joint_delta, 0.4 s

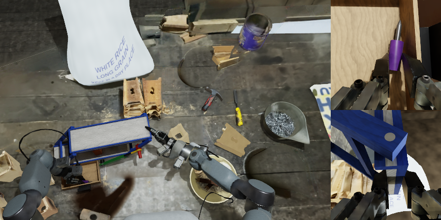R joints -30 66 -45 53 -51 14 40, 565 50 242, 59 81 1, 0 -1 100, 16. L joints 26 -47 35 -32 -5 -20 68, 367 398 33, -17 -42 -89, -97 -7 21, 17. Camera 68 -4 1494, 43 -3 -90, -5 -100 1

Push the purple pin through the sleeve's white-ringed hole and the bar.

R500500500500500500500486 L514581481372465569516486
